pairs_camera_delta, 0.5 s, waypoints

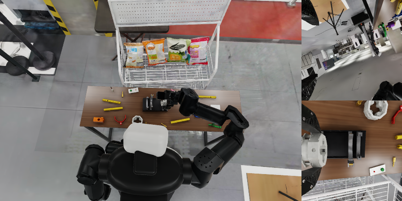R 88 1 1282, -34 10 94, 4 -99 12, 72. L 61 350 1217, 98 17 -12, -13 4 -99, 99. Camera 1327, -1 -35 -94

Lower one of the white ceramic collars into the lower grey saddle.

R: position x=-1 y=+3 z=+12 rotation rx=+0.2 ry=-0.4 rz=+0.0 grip=-41
